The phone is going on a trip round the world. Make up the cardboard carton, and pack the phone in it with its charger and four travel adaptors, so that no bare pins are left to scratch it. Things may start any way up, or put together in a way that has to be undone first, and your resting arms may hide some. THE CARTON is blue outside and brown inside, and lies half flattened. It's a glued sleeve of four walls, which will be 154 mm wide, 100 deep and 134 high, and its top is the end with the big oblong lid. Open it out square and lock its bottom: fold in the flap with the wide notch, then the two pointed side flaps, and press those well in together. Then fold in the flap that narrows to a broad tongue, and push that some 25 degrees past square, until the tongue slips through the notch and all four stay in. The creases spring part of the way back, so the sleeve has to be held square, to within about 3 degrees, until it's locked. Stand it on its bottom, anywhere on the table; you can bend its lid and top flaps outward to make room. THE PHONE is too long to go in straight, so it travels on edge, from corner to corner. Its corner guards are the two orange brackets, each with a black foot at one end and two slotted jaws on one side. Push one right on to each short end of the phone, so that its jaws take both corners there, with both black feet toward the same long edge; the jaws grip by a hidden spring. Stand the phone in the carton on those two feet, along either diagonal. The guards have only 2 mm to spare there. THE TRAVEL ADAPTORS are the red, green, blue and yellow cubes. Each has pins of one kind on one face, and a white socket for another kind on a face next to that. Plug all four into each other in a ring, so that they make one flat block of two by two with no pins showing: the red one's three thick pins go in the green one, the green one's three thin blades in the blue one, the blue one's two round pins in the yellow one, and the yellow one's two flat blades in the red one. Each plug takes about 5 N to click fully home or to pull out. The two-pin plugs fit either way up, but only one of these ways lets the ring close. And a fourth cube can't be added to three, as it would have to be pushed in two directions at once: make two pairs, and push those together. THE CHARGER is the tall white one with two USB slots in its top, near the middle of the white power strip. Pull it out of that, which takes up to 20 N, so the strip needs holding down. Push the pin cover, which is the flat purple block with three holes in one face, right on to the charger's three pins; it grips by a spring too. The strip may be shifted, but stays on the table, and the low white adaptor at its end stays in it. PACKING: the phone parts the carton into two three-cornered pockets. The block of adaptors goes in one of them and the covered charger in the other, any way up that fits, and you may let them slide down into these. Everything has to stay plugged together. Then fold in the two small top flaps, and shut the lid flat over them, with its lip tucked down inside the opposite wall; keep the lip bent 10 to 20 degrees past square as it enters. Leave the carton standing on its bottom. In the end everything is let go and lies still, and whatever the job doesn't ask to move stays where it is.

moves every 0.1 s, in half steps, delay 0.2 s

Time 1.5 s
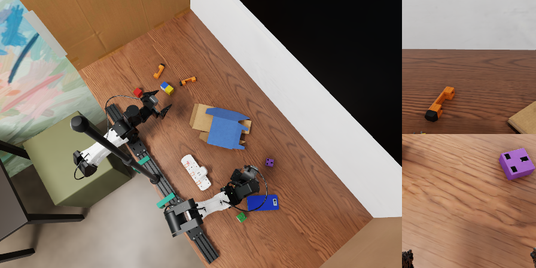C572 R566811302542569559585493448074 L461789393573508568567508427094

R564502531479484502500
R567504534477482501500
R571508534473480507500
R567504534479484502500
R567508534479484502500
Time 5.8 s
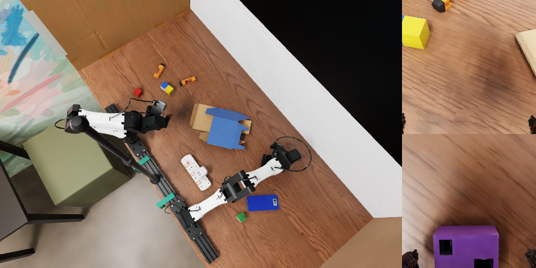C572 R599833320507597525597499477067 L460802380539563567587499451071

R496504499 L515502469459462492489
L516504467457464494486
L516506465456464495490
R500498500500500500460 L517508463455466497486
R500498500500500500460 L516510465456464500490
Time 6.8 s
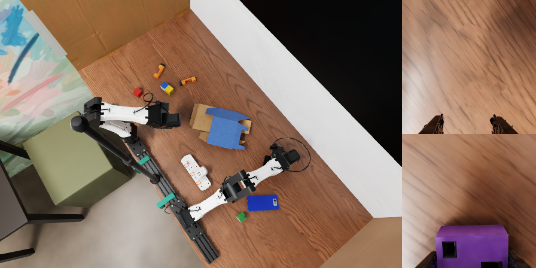C572 R598835319506597524597500475038 L461809368505593537600497494027

R502442497 L515512459454470506492
R497428498501508498490 L515510459455470507493
R499422504506516492490 L516510457455468507500
R483434500504530491490 L518510459455468507496
R467440494504542491490 L517510460454468506500
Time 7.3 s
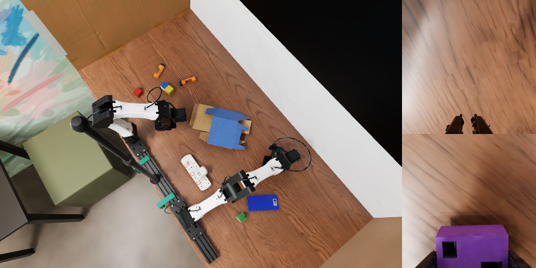C572 R596833318502597522597504474038 L461814362492599509599507513004

R461450489504550491490 L517508460454468506500
R459460485502556494490 L518508459454470506500
R459466482502560494490 L519506457454470509500
R461466482502560494490 L521506458454468509500
R460466481502562494490 L519506460453468508500
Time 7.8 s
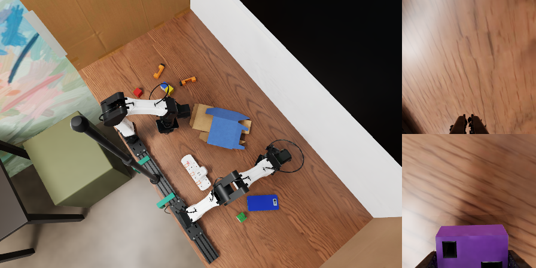C572 R587830316509597521586503450038 L461819354483596476593523529000

R464464481501562491490 L521506461453468508500
R464466481501562491490 L519506460453468508500
R464468481501562491490 L518508459454468509500
R465470480501562491490 L515506466464474506500
R465470480501562491490 L510504475472480504500
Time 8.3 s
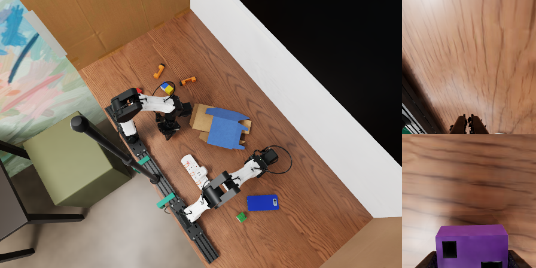C572 R576830313514598516567503425038 L462822348482585450584539537000

R467472481501562491490 L506498485483486503500
R468472479503564490490 L506498492490490500500
R470472480501564488490 L504500495493494500500
R468472479501564488490 L502500497494494501500
R467474481502564487490 L501500498496494502500
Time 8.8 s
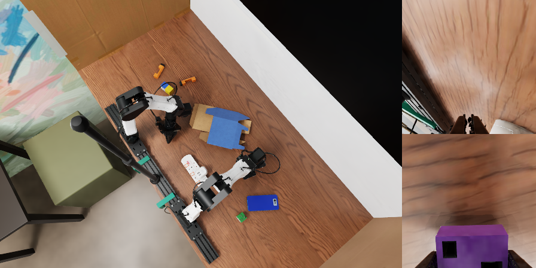C572 R565830310518598508537501407038 L464822344485576436579547538000

R465476477501564488490
R463476476501564488490
R464478474500564490490
R463478473500564490490
R463480473501564488490
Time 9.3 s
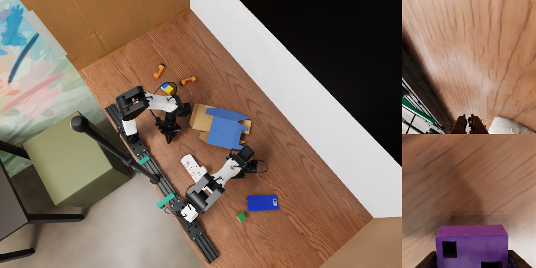C572 R554830307521598498498499400038 L464822343487574434578548539000

R462478475501564488490
R463478476501562488490
R468486479501558488490
R474492481501552488490
R487492483501538488490
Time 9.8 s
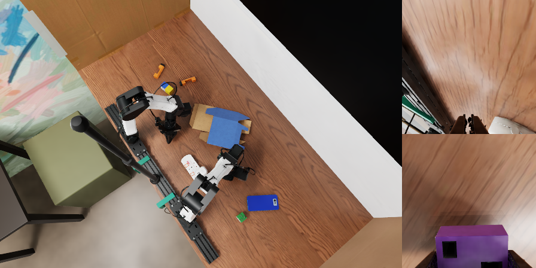C572 R543830303519598489463497407038 L464822343487574434578549540000

R499496487501524488490
R508500489500514490490
R510502493500506490490
R512504497500504490490
R512506494499502492490
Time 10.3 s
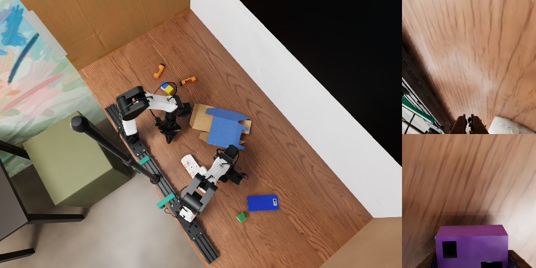C572 R539832301517597486446497416038 L464822343487574434578549540000

R510510493497502493490
R509514491495500494490
R507512490494500495490
R508508489494500495490
R508504489494500495490
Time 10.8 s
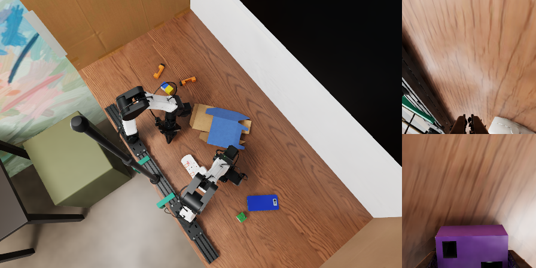C572 R539834302519597488446500416038 L464822343487574434578549540000

R507504490494500495490
R507504490494500495490
R508504489494500495490
R507504490
R504504491497500498527
R500504493498500499527
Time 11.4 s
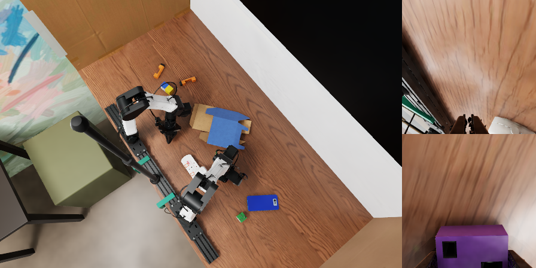C572 R540835302520597486446500416038 L464822343487574434578549540000

R500502493497500500522
hold
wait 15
R494470508
R489442512
R495444516505502496500
